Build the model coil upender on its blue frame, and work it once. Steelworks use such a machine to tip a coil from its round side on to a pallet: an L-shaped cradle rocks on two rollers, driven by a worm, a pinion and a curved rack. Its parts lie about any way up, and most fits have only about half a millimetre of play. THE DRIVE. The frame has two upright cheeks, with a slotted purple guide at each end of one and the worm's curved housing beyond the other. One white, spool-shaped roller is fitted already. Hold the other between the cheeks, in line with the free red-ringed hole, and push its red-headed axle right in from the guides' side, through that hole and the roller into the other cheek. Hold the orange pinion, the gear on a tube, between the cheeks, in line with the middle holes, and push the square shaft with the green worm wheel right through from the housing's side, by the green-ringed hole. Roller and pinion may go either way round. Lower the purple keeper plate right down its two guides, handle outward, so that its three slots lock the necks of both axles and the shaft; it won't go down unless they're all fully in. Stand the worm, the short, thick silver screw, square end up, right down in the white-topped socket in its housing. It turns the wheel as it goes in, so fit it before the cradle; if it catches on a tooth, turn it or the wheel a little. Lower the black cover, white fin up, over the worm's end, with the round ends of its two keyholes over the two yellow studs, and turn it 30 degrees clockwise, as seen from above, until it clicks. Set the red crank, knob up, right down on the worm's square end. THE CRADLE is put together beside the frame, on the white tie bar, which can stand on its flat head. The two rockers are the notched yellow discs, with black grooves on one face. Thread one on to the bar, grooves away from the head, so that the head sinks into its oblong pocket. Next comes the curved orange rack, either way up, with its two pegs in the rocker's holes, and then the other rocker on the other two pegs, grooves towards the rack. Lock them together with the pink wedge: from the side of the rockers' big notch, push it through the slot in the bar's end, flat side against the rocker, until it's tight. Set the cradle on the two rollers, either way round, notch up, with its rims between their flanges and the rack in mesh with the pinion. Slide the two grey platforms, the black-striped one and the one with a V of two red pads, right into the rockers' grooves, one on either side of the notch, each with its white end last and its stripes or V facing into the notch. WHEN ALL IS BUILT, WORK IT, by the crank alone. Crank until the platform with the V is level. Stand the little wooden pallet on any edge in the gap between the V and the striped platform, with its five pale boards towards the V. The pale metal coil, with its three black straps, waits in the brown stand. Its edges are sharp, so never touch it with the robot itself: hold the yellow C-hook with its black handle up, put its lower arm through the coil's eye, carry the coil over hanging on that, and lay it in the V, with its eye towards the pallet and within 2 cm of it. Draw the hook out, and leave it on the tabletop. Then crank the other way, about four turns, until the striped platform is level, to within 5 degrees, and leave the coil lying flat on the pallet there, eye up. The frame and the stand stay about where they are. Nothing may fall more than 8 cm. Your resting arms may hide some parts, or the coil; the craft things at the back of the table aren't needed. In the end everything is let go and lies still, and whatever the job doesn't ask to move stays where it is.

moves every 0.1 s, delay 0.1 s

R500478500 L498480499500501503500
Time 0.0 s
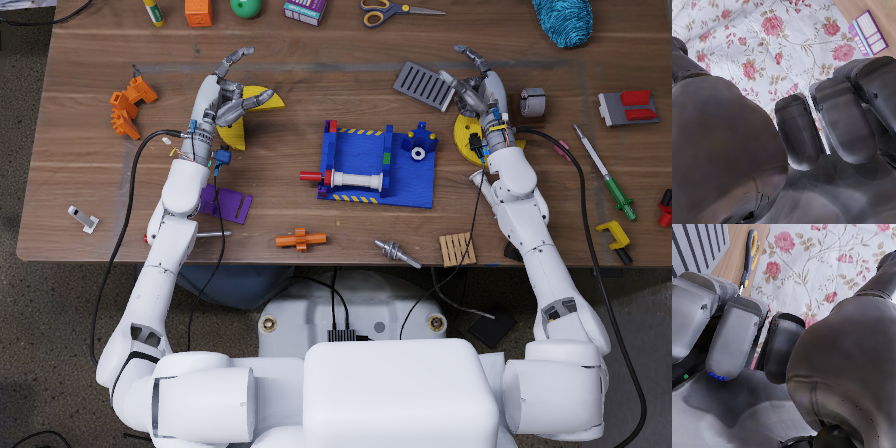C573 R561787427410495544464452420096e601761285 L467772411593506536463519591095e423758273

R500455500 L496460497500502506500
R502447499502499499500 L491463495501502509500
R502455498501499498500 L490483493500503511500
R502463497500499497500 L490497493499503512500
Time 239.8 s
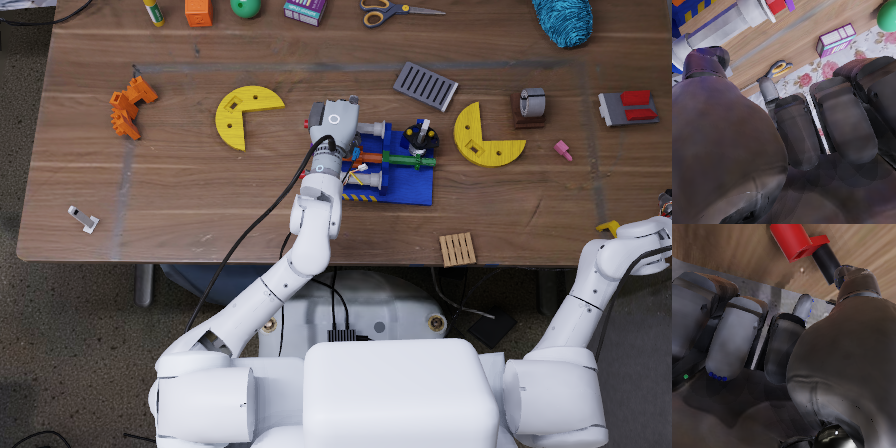C573 R679805362505592539401500512030e587770261 L511789396505590543480459589035e444767273

R501500498
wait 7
R500513498500498499500
R500527497500497498500
R499531496
R499525499
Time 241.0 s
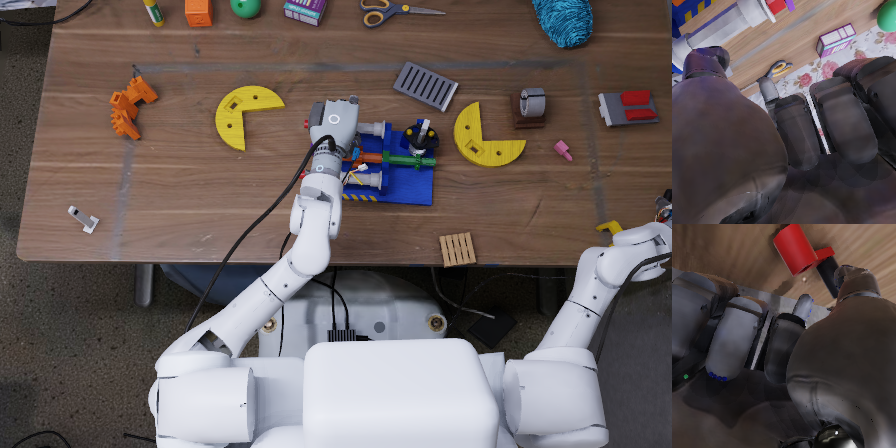C573 R680811361506592539401502510030e586770260 L511789396505590543480459589035e444767273

R500516503
R500512503
R500506502501499500490
R499502501501499500490
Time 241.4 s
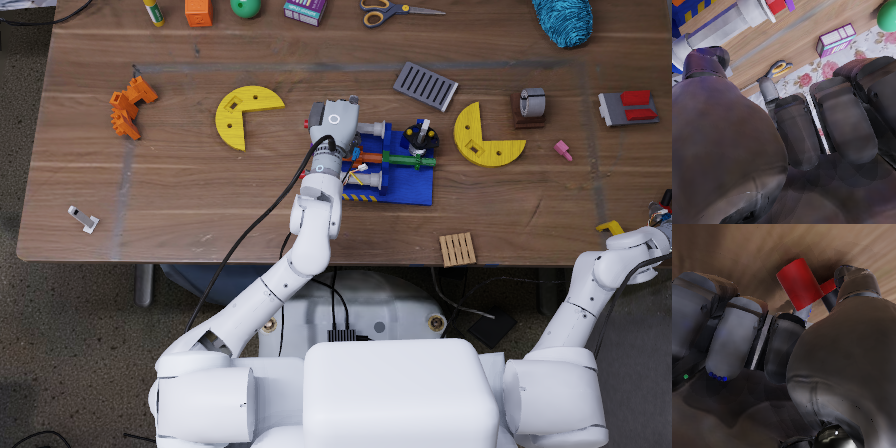C573 R680817361506592539401502510030e585770261 L511789396505590543480459589035e444767273

hold
hold
hold
hold
R500500501500500500478
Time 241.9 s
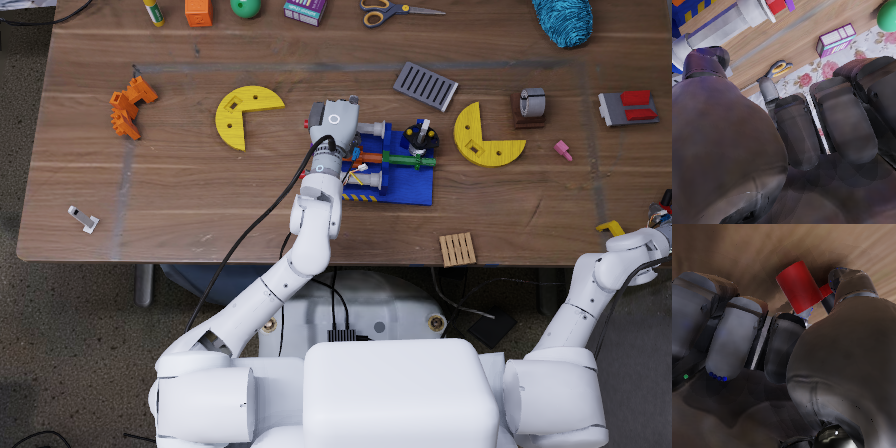C573 R680818361505592540400502509022e585770260 L511789396505590543480459589035e444767273

R500500501500500500478
R500500501500500500489
R500500501500500500489
R500500501500500500489
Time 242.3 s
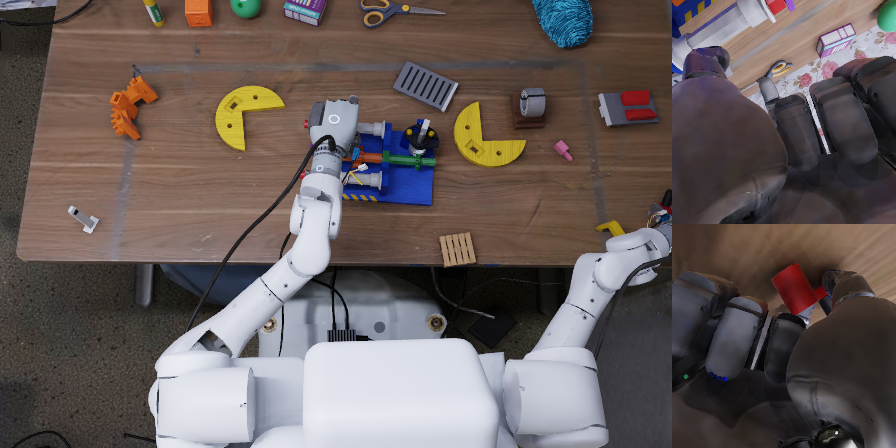C573 R680818362505592540400502509014e585770260 L511789396505590543480459589035e444767273

R500494500
R500488500
R501481500
R500477501
R500475501
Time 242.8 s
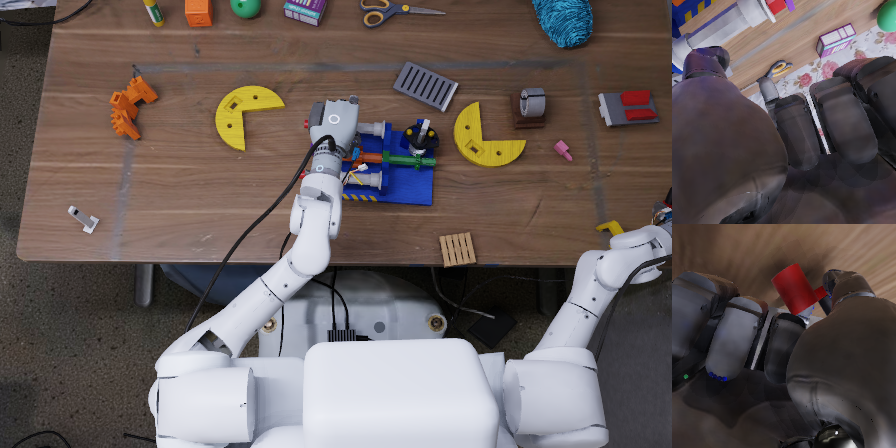C573 R680814361505592540400501510014e585770260 L511789396505590543480459589035e444767273

R500474501
R500484501
R500494501
hold
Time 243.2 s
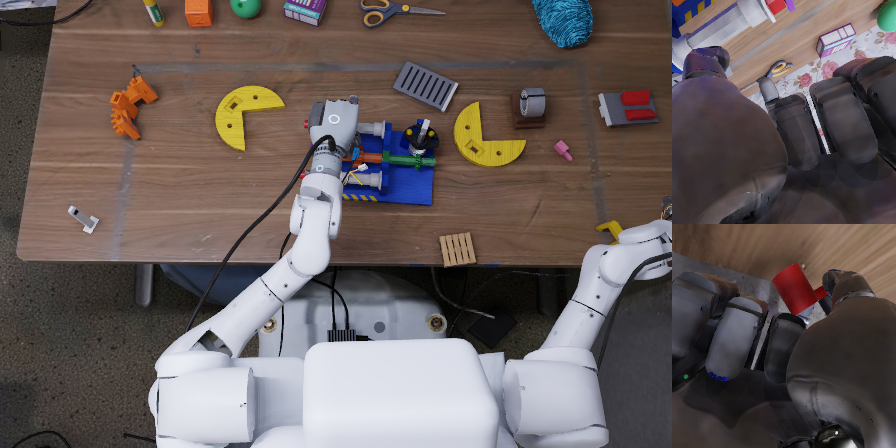C573 R680805362506592540400502510014e587770259 L511789396505590543480459589035e444767273

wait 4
R487492504501498500490 L500492502
R474486508503496501490 L500484503
R467484511505495502490 L499477506
R479491505503497501490 L499484505
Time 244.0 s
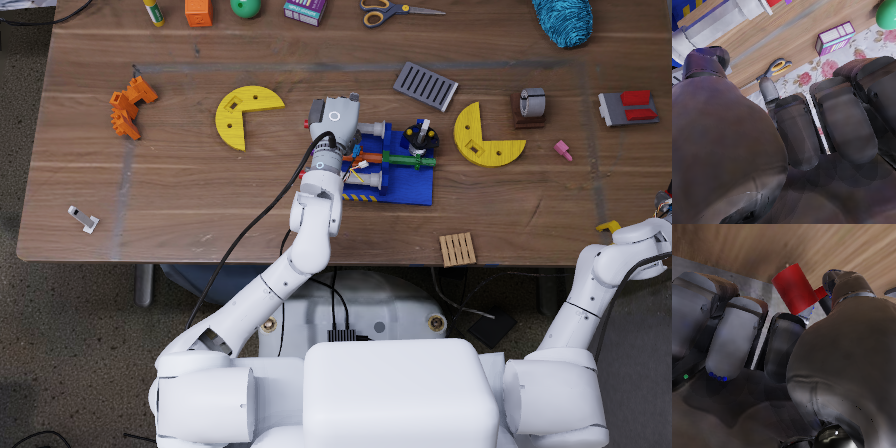C573 R674801363503591542400501506014e585770258 L511786397505591542480460589035e444767274

R479492505503497501490 L499484504
R472490507503496501490 L499482504
R465488510504495502490 L499476506501501501500
R478492507503497501490 L499484505
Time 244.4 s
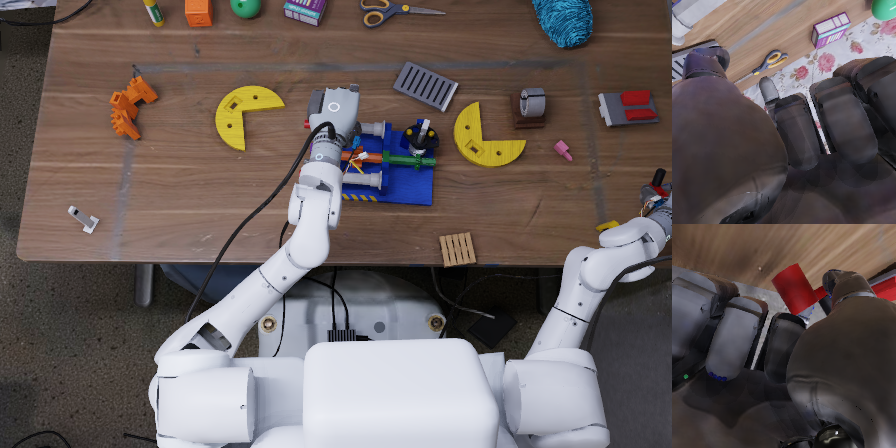C573 R664797366500589546400500501014e581770254 L511780398505591542481460589035e444766276

R478493506503497501490 L499493503
R471491508504495501490
R465490510505494501490
R478494506503497501490
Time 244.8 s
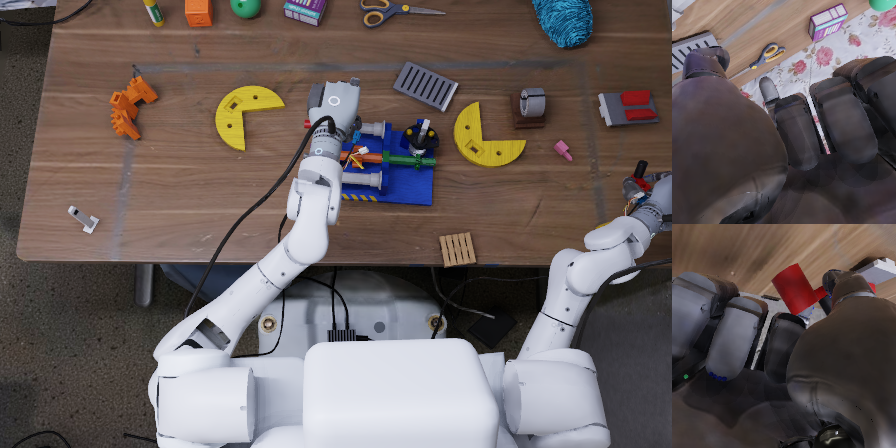C573 R655794368497587550400498496014e578770252 L511777399505590543481459589035e443766278

R477495507503497501490e496499493
R471493509504495501490e494499491
R464492511504494502490
R477495506503496501490
